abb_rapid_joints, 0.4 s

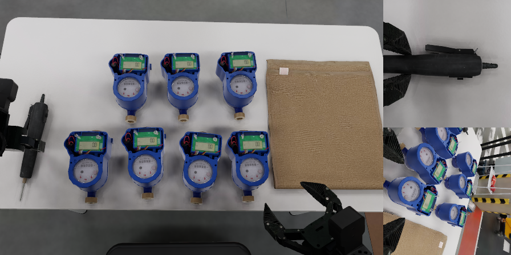R joints -27 -112 93 -153 -49 -16 -27, 260 -216 200, 72 41 -57, 50 -87 0, 90. L joints -63 68 -80 -86 110 60 28, 392 411 17, 10 -1 -100, -5 -100 0, 34. Camera 152 0 943, 32 -3 -95, 1 -100 3
T_ROB_R: MoveAbsJ [-27.3,-111.9,93.1,-152.8,-49.4,-15.7,-27.0], vmax, fine, tool0;
T_ROB_R: g_MoveTo 90.2;
T_ROB_L: MoveAbsJ [-62.6,68.4,-79.7,-85.6,109.6,59.8,28.4], vmax, fine, tool0;
T_ROB_L: g_MoveTo 33.6;

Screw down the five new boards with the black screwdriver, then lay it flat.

T_ROB_R: g_MoveTo 89.7;
T_ROB_L: MoveAbsJ [-62.7,68.0,-79.6,-85.3,108.9,59.3,28.1], vmax, fine, tool0;
T_ROB_L: g_MoveTo 62.0;
